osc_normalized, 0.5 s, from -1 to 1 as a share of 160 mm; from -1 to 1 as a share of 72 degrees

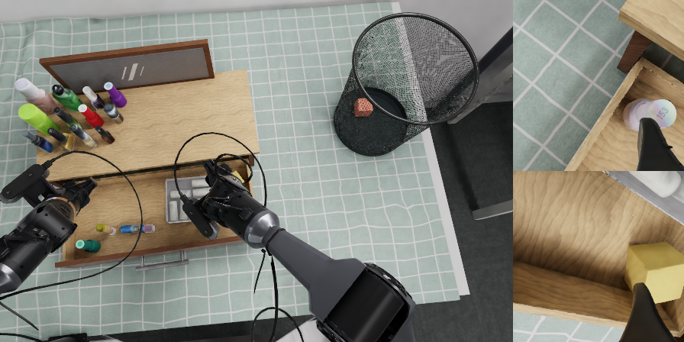R 313 -68 85, 34 1 -94, 79 54 29, 43. L 313 264 107, 42 29 -86, 59 -81 2, 27. Camera 124 -103 842, 28 -3 -96, -9 -100 1

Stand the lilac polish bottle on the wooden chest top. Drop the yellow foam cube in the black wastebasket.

[-0.003, -0.003, -0.001, 0.000, 0.000, 0.000, 0.14, -0.003, 0.000, 0.000, 0.000, 0.000, 0.000, 0.44]
